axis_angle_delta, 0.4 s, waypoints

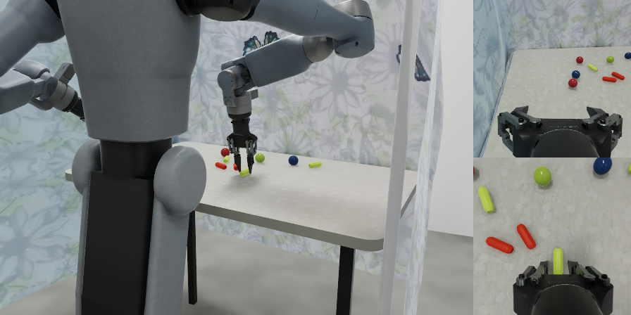R 434 -62 17, 18 -2 -98, -9 -100 1, 34. L 304 319 134, 78 -24 -57, -28 -96 2, 103. Camera -705 -553 350, 89 40 -23, 41 -91 0

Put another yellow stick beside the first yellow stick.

right position: 0.0 0.1 -0.2; rotation: 0.74 0.60 0.29 0.3; gripper: 0.7
